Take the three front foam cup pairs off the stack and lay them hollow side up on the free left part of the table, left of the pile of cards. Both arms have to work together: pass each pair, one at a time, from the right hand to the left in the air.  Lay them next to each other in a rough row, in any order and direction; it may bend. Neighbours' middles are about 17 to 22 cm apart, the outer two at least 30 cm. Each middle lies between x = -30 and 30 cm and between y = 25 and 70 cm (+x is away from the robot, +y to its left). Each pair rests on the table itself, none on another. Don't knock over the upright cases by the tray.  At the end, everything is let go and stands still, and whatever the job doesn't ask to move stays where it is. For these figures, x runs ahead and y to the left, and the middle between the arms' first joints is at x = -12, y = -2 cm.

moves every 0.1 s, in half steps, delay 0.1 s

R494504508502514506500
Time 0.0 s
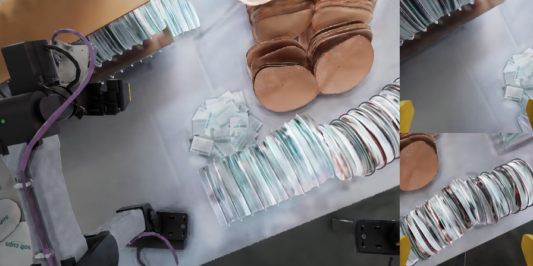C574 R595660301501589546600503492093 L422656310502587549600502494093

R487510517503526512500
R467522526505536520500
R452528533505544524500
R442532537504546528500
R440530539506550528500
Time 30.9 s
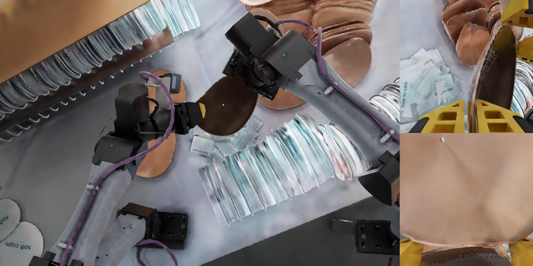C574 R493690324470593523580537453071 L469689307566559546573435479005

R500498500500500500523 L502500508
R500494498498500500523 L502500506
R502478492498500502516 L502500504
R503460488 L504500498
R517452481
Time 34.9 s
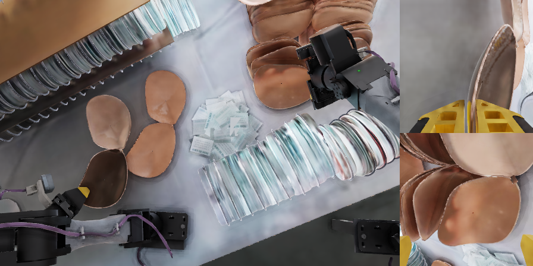C574 R531707331476588541524546415092 L382716260538565566565431530005

R531516516508510496500 L495482478508488470497
R529522512506510494500 L506484492508492470497
R530524510504508494500 L508488498508492470497
R528526507502508492500 L504488498507492474497
R528528506502508492500 L502486498507490476497
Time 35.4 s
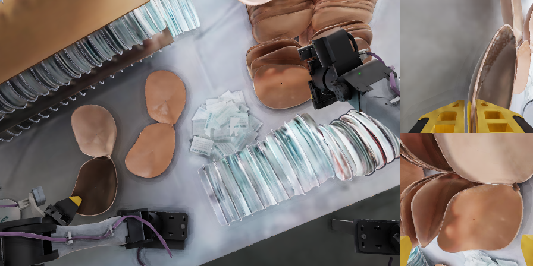C574 R532709332476587543523548415092 L377720257537563568560428533005

R530528506500508492500 L502486500507490478497
R530524504500508492500 L508480502507490478497
R530524504500508492500 L514480507507492476497
R530526504500508492500 L517480511509494472497
R530528502498508492500 L519482515510496470497
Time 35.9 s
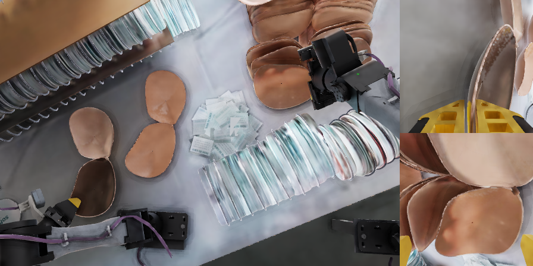C574 R532711332476587543523548415092 L376723256537563569559427535005

R530530502498508492500 L521482517510496470497
R530526502500508492500 L519476515509496474497
R530522502500508492500 L517472513509494476497
R528518502500508492500 L517468513509494476497
R528514504500508492500 L517468513509496476497
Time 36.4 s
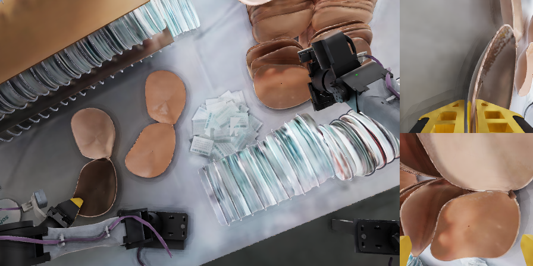C574 R532713332477588542523547415092 L376725256538561569556425535005

R528516504500508492500 L517468513509496476497
R528514504500508492500 L517468513509496478497
R526514501500506494500 L519466513509496478497
R516510501500504496500 L523466511507496478497
R508504500 L524468507505498478497
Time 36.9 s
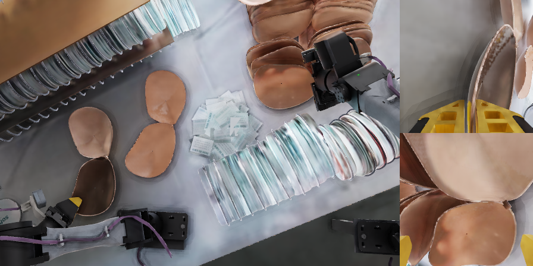C574 R536715332480588542521546414092 L375724257538559571555424534005

L524474505505500480497
L522478503503500484497
L518484503503500488497
L512490501500500492497
L508494500
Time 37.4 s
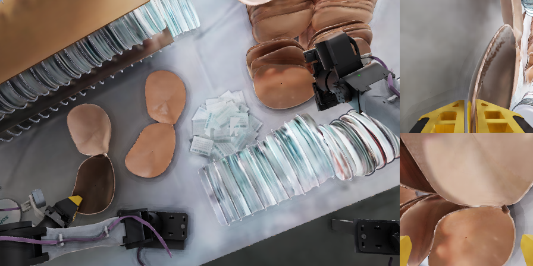C574 R536715333481588543521547414092 L377721258542555572549419533005

L504498500
hold
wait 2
R500512500498502500500 L502506500
R502526500494502500500 L502510500
R502540502492502500500 L502518500498504502497
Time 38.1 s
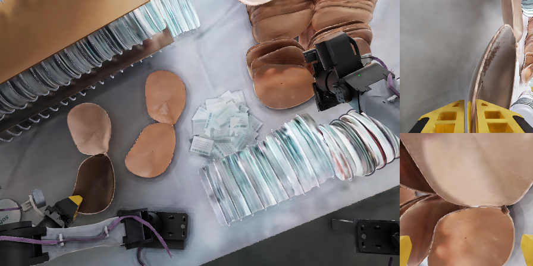C574 R536715333481588543521546414092 L378721258542554572548419533005

R502546504492502500500 L502524498
R502536504494502502500 L502526498
R500528504 L500530496
R496522506 L498530496496504504497
R494522508 L498532496496504506497
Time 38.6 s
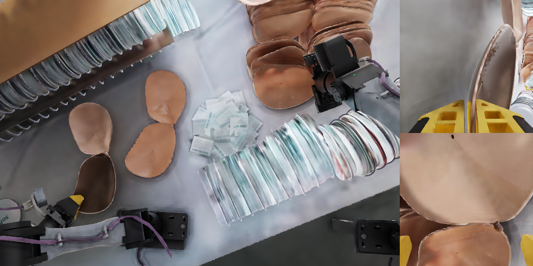C574 R537722333482590540521543412092 L378722258544553572546418533005

R494522506 L498530496496504506497
R496522504 L498530496496504506497
R496522504 L500530494496504506497
R496522504 L500528494496504504497
R496516504 L500526494496504504497
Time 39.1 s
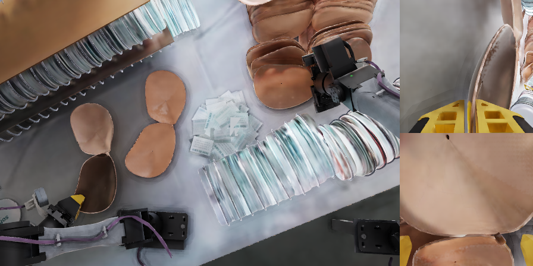C574 R537726334482590540521543412092 L378723258544554572547418533005

R496512502 L500524494496504506497
R496506500 L498522494496504506497
R496506500 L498522494496504506497
R496508498 L500518494496504504497
R496508498 L502514496
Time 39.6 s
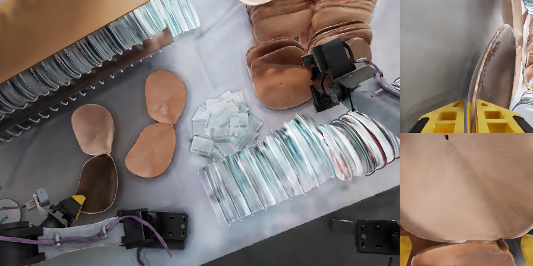C574 R536726335482590541520544412092 L378725258544555571548419533005

R496506498 L502508496
R496504498 L500504498
hold
hold
hold
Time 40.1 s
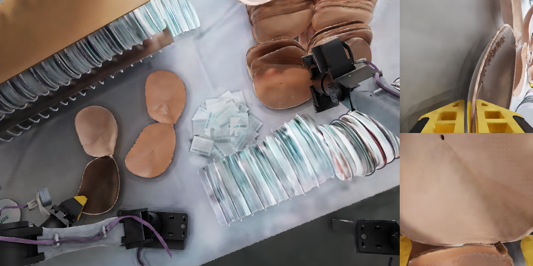C574 R536727335482590540520543412092 L378727258544556570549420533005

hold
hold
hold
R500500500500500500466 L500498500500500500522
R500500500500500500466 L500498500500500500522
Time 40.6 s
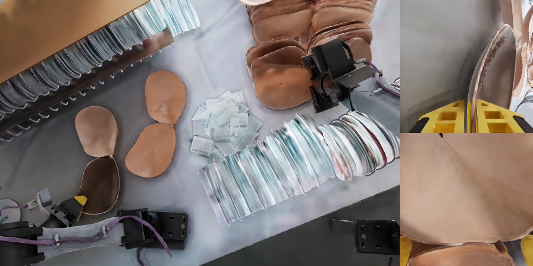C574 R536727335482590540520543412076 L378727258544556570549419533009

R500500500500500500482 L500498500500500500516
R500500498500500498487
R500500500500500498487
R500500500500500498487
R500496498 L499482488502498496500
R500494498 L495464474502496492500
R502486496 L478446463502484492500
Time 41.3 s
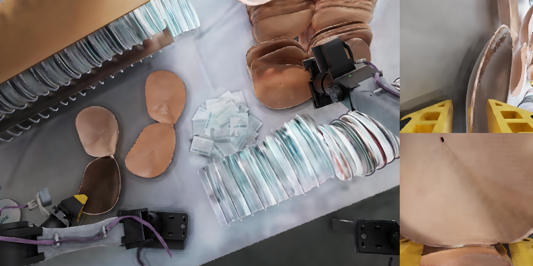C574 R536727335482590540519543412071 L378726257545555570548419534025

R502480494 L460432456502472492500
R507470482494500498490 L477418477502470498500
R514458469490500495490 L498404504500470504500
R514440467488498495490 L526414539502484504500
R516422465490498495490 L543430562504494500500
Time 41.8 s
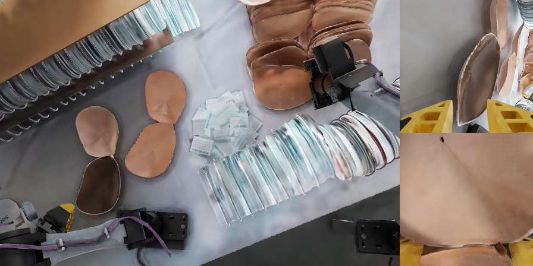C574 R537727331483592535520538410071 L375715253533558575544421542025

R511402477496498498490 L552456577506502494500
R507406488 L541472562506502492500
R492398498506490500490 L535474558506500496500
R480396501510484499490 L533474562506500500500
R468384504512476499490 L542476572506504502500
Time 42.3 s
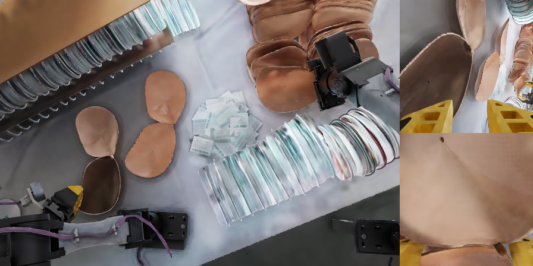C574 R538717330484593533522536409071 L386710265543554573540417538025

R472396500514478501490 L527480560506502506500
R458412490510472499490 L523482559506500506500
R449430479506468496490 L525484563508500506500
R437434479506464496490 L536484574508504506500
R447446481506470496490 L525484563508502506500
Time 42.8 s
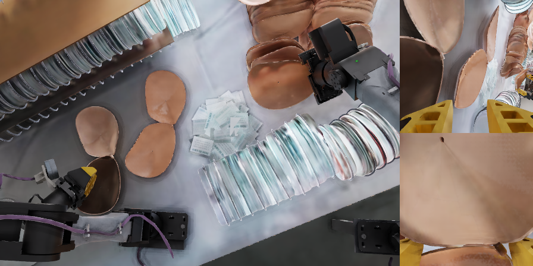C574 R530706331480592534535539415071 L396708277552553567541415534025

R451456481502470496490 L525482559510500509500
R449462481500468494490 L531480562512502509500
R441462481500464492490 L542478568512506509500
R449470481500468494490 L531478560512504509500
R449474477498468494490 L531476554514502509518
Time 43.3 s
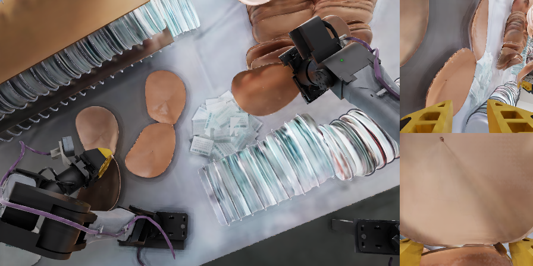C574 R520701329476591533550540423071 L407706287560553560545416530025

R451472477498466492490 L539472550515502511518
R441468479498464492490 L553466553517506513509
R451470479500468494490 L540468546517504511500
R451472477498468494490 L538464544519502513500
R451472475498466492490 L544462542521504513500
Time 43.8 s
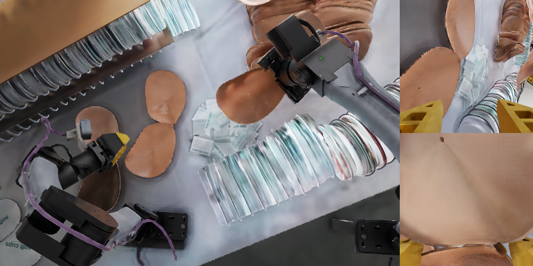C574 R511698327474592528563538432071 L418703293562555556550417526042

R441468475498464492490 L558454543523508517500
R453474475498470494490 L538458538523504513500
R457474476498474494490 L536458538523502515500
R461474482500476496490 L544458538525504515500
R453470485502474496490 L560450541529508522500
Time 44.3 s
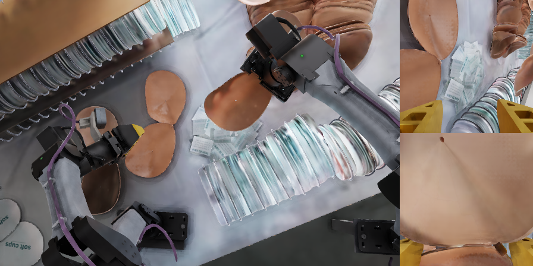C574 R501695326472593524573537443071 L431697297563557552558420516042

R461474484502478498490 L538458538527504519500
R469476484502482498490 L532458540527502519500
R477480485500486498490 L540460540527504519500
R477478489502488498490 L556452539531510524500
R479480489502488500490 L542452538533506520500
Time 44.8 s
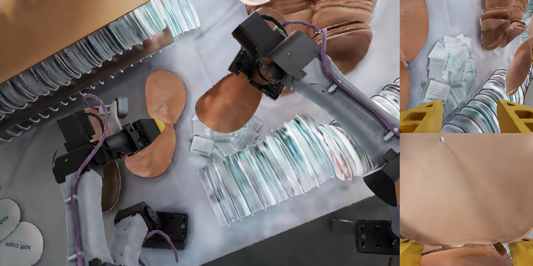C574 R495692326470592524577538449071 L445692298564560548567425504042

R485484485500490498490 L534450540533504516500
R491486487500492498490 L532448540533506514500
R493486488500492498490 L536444538535508512500
R493486488500492500490 L532438540538508510500
R493486488500492500490 L524432543540504508500
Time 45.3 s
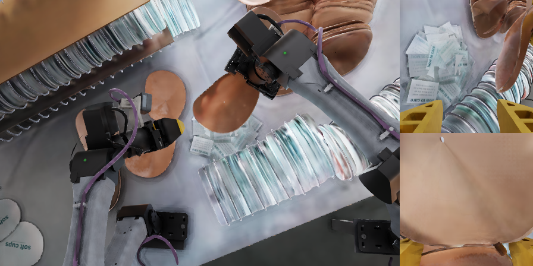C574 R494692326470593523579537451071 L455692297565564541571430497042

R493484488502494500490 L514430545540502506500
R493488490 L512432543538502504500
R494492492 L512434541536502502500
R498492496 L514436539536504502500
R502492500 L514438539536504500500
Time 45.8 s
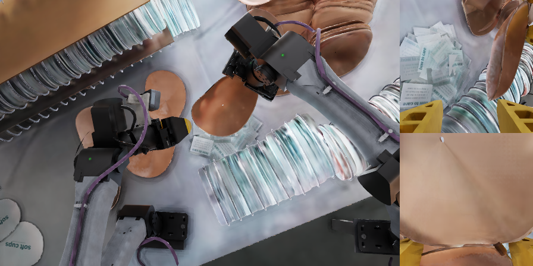C574 R493691324470593522580537453071 L458690297565564540573432491042

R502494502 L514438541536504500500
R502494502 L514438541534502500500
R502494502 L510440541534500500500
R502494502 L506442542534498498500
R502494502 L502446542532498498500
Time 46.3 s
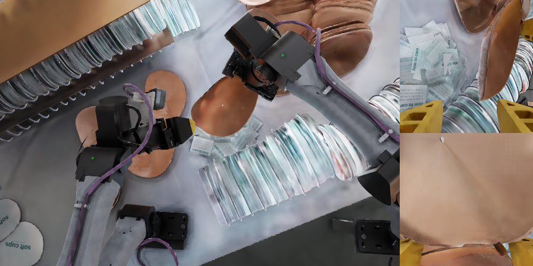C574 R493691324470593522580537453071 L461689297566564539573432488042

R502494502 L500446542532498498500
R502494502 L500446540532498498500
R502496502 L502446540532498498500
R502496500 L500450538530498498500
L500458530526498499500
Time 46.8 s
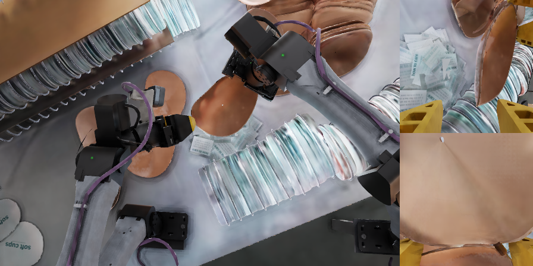C574 R493691324470593523580537453071 L461686300566562543573433485042

L501470520520500499500
L499480514514500499500
L500488508508500498500
L500494504
hold
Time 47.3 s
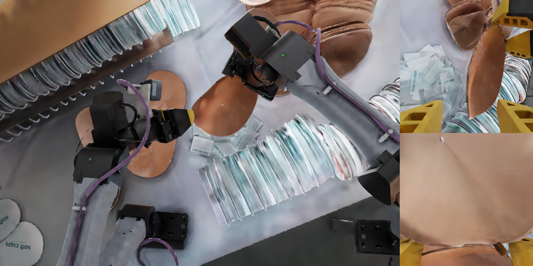C574 R493691324470593523580537453071 L461682302566558548572434480042

hold
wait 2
L509502515504498500500
L518504531508496498500
L528518538506496498500
L534538536
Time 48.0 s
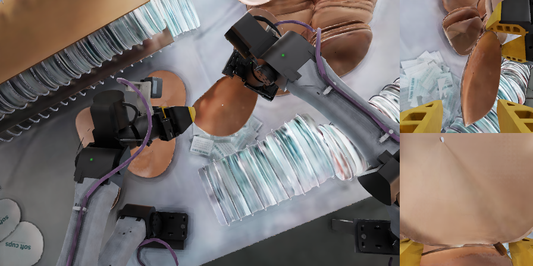C574 R493691324470593523580538453071 L463680305567554551572435475042

L533556528492496502500
L527562519488496503500
R500504500 L517554513488496503500
L512552507488496503500
L506546502490496503460
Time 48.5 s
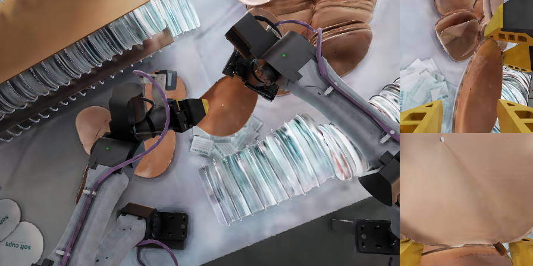C574 R493690324470593523580538453071 L469684309568554550571434475042

L502542500490498503460
L500536498490498501480
R492506504 L504528494490502499500
R492506504 L506528494490502499500
R492506504 L506528494490502499500
R492502502500500502523 L504528494490500499496
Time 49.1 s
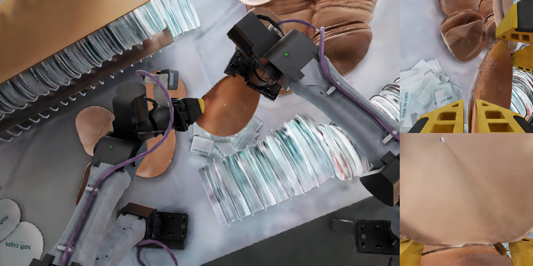C574 R494690324471593523580537453071 L469686310566555551573436476005

R492500502500500502523 L502526492490500499496
R496482494500498502516 L500522492490498499497
R507468490 L498504496
R515450487 L500494500
R523436481 L498494500
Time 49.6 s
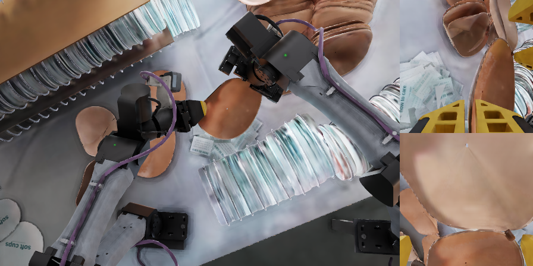C574 R493687324469592525579540454092 L470690309566558548572434481004

R537452478494502498500 L487502483500506500497
R551474477492504496500 L476510467496508498497
R569484478492508496500 L457518448492510496497
R583484480492512496500 L441524437490510495497
R583482490496514498500 L445524437490512495497
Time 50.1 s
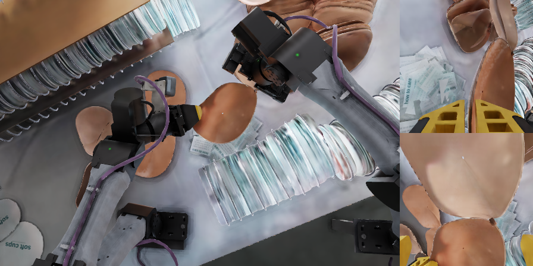C574 R499682321470592524579538452092 L463692305567558547571432483004

R576482496498514500500 L445524435492512496497
R568486496498512500500 L444526433492510496497
R562488497498512500500 L438526431492508494497
R554488501500510500500 L435524434494506494497
R544488500500508500500 L437522437492506494497
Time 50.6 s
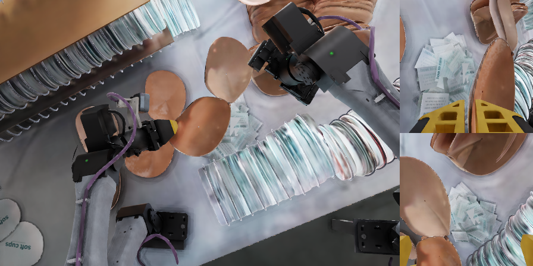C574 R512680320473593526575537445092 L445697298564559549572431490004

R534490500500506500500 L455520443492508492497
R526492501 L457518444492508492497
R520494501 L453508447496508492497
R518494501 L466496458498508492497
R518494501 L466492458499508490497
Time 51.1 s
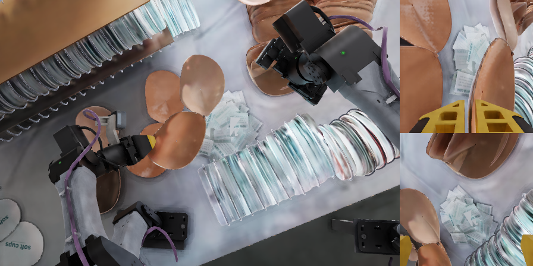C574 R513679320473593526574537444092 L432704292561562549572430499004

R518494501 L462494454499508490497
R518494501 L460494456495502490497
R514496501 L459496450495500490497
R508498496 L457496446493496490497
R504500494 L447498441489490487497
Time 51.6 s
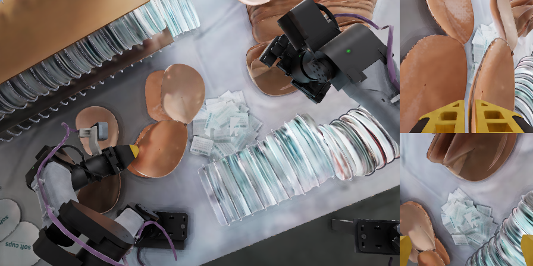C574 R515678321473592527573538443092 L420706286560561552570429503004

R502502494 L472492454491498487497
R502502496 L477486451493494488497
R502502496 L473484444495488486497
R502502496 L461484438495478484497
R502502496 L462482434497476484497
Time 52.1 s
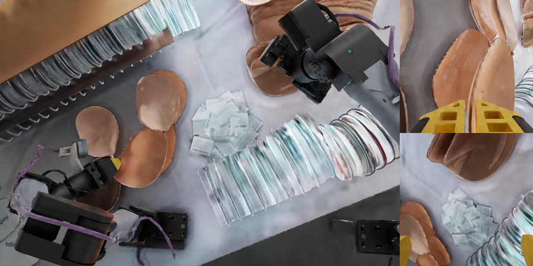C574 R515678321473592527573538443092 L406709278550563559570430516004

R502502496 L468478432499476484497
R502502498 L479476441499480484497
L479474443501480482497
L477474443503476482497
L483474451503478480497
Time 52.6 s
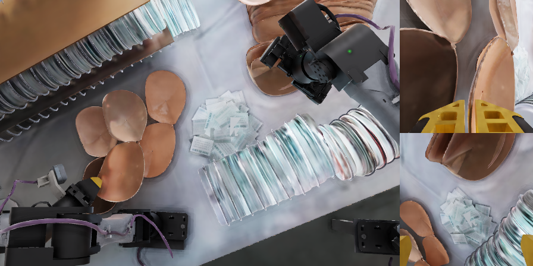C574 R515678320473593527573538443092 L394710266534565568566432531004

L479474451505476480497
L475472453507476478497
L474472457507476478497
L470472458509474478497
L468472462511474477497
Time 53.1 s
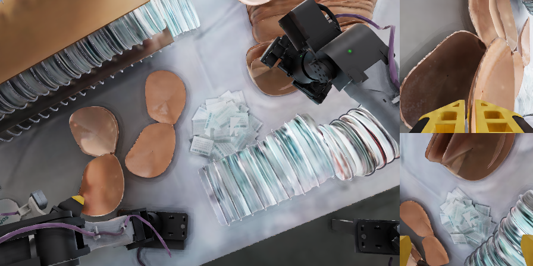C574 R515678320473593527573538443092 L382711256519565573559433544004

L464474462511472475497
L458474466513470473497
L452472469516468471497
L445472471518466471497
L469470486519474473497
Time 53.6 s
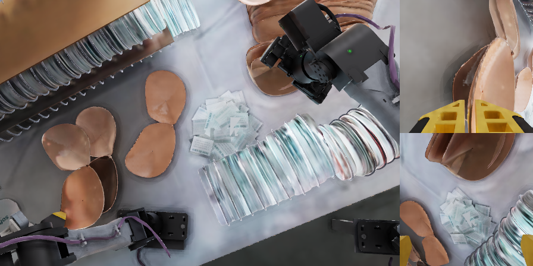C574 R515678320473593527573538443092 L368712245507566575550432554004

L471470486519472473497
L463472484521470473497
L445472473521466473497
L463474484521472475497
L465482484519476477497
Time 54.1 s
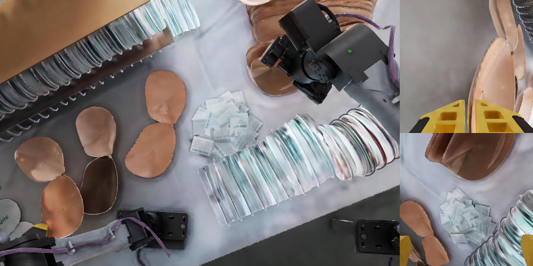C574 R515678320473593527573538443092 L356712239497564577540430559004

L465488484519480481497
L457494478517480483497
L475492487517484483497
L492502500519488481497
L502510508519492481497
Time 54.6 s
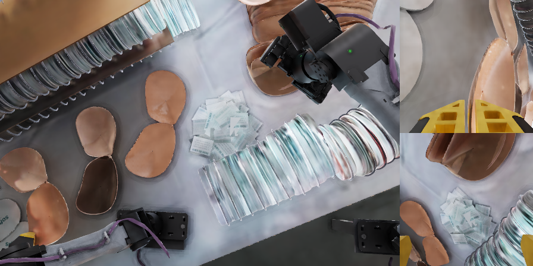C574 R515678321473592527573538443092 L348714235493563578534428561004

L503516510519494481497
L502516508517496483497
L502510508517496485497
L502500508515496487497
L503498510515496487497
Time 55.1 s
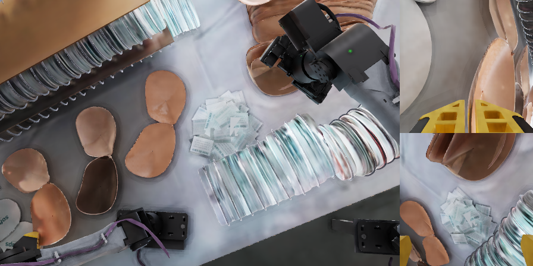C574 R515678321473592527573538443092 L348720235496561579530425559004

L505498510515496487497
L505502510517496485497
L507504512517496483497
L507498512515496485497
L509494511513498487497
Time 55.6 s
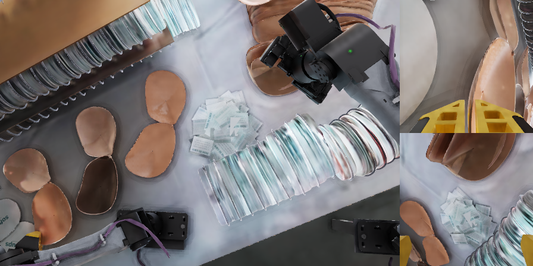C574 R515678321473592527573538443092 L347722235496559581528423557004

L510492509513498487497
L510492509513498487497
L510492509513498487497
L510490509511498487497
L512488509511498489497
L514486509509500488497
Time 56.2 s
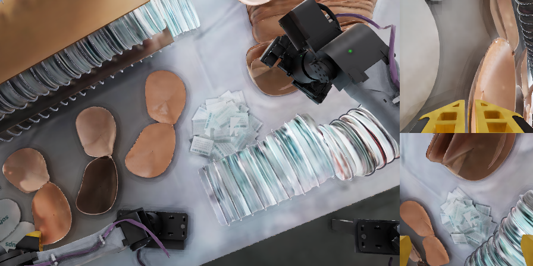C574 R515678321473592527573538443092 L347723235497558582527422556004

L512486509509500490497
L512488507506500492497
L510490507506500494497
L506492504
L504496502
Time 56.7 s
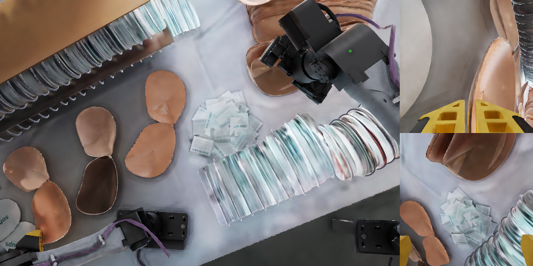C574 R515678321473592527573538443092 L348721236499555584523419553004

hold
hold
hold
hold
L494512500500502504497
